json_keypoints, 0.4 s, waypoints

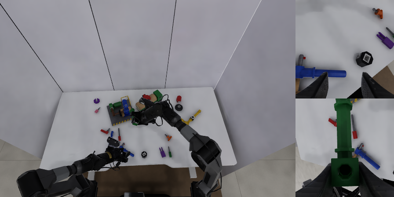R 297 46 250, 7 58 -81, -1 -81 -58, 28. L 174 110 116, 44 -52 -73, -48 -83 30, 42. Camera -105 -28 1071, 56 1 -83, 2 -100 -1
{"right": {"points": [288.4, -23.5, 347.1, 297.3, 65.7, 263.7, 296.7, 26.8, 235.8]}, "left": {"points": [121.6, 173.0, 203.7, 159.6, 84.8, 125.2, 189.0, 136.0, 106.5]}}

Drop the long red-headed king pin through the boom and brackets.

{"right": {"points": [290.7, -20.3, 340.6, 298.5, 56.6, 248.2, 298.6, 40.3, 236.8]}, "left": {"points": [124.6, 172.0, 202.9, 160.6, 84.8, 122.5, 189.9, 136.7, 103.6]}}
